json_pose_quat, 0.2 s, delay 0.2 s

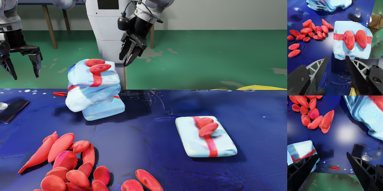R 346 -276 232, 11 5 -99, 1 -100 -5, 81. L 312 79 278, 10 -45 -89, -91 -40 10, 52. Camera 968 153 597, -81 0 -59, -1 100 0
{"right": {"position": [0.346, -0.276, 0.232], "rotation": [0.023, -0.998, -0.005, -0.053], "gripper": 0.081}, "left": {"position": [0.312, 0.079, 0.278], "rotation": [0.166, 0.821, -0.520, 0.169], "gripper": 0.052}}

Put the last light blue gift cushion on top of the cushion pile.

{"right": {"position": [0.346, -0.276, 0.233], "rotation": [0.023, -0.998, -0.004, -0.053], "gripper": 0.082}, "left": {"position": [0.332, 0.129, 0.272], "rotation": [0.159, 0.822, -0.515, 0.181], "gripper": 0.053}}
